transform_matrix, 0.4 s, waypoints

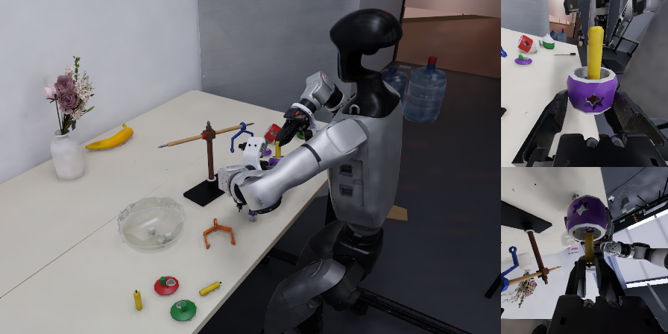R 199 20 187, 17 84 -51, -85 38 35, 12. L 186 38 125, -23 -94 -26, -95 15 28, 60. Camera -264 889 718, 46 -72 -52, -84 -54 0
right matrix: -0.493 -0.854 0.166 0.199 -0.378 0.382 0.843 0.020 -0.784 0.353 -0.511 0.187; gripper: 0.012
left matrix: 0.224 -0.948 -0.226 0.186 -0.308 0.151 -0.939 0.038 0.924 0.280 -0.258 0.125; gripper: 0.060

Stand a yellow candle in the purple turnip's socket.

right matrix: -0.484 -0.858 0.171 0.196 -0.378 0.381 0.844 0.025 -0.789 0.344 -0.509 0.173; gripper: 0.000
left matrix: 0.223 -0.948 -0.227 0.186 -0.309 0.152 -0.939 0.038 0.925 0.280 -0.258 0.125; gripper: 0.045
